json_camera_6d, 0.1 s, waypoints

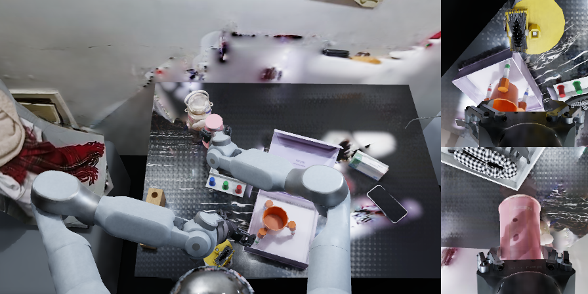R -26 -73 1449, -13 -34 93, -99 14 -9, 72. L 71 246 1204, 44 10 89, -72 -56 42, 101. Camera 1344, 1 -49 -87
{"right": {"position": [-0.026, -0.073, 1.449], "rotation": [0.106, 0.931, 0.349, -0.986, 0.144, -0.087], "gripper": 0.072}, "left": {"position": [0.071, 0.246, 1.204], "rotation": [-0.538, 0.824, 0.180, -0.716, -0.559, 0.418], "gripper": 0.101}}

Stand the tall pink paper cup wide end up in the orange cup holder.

{"right": {"position": [-0.018, -0.091, 1.414], "rotation": [0.032, 0.936, 0.352, -0.980, 0.098, -0.173], "gripper": 0.066}, "left": {"position": [0.071, 0.246, 1.204], "rotation": [-0.538, 0.823, 0.181, -0.715, -0.560, 0.419], "gripper": 0.101}}
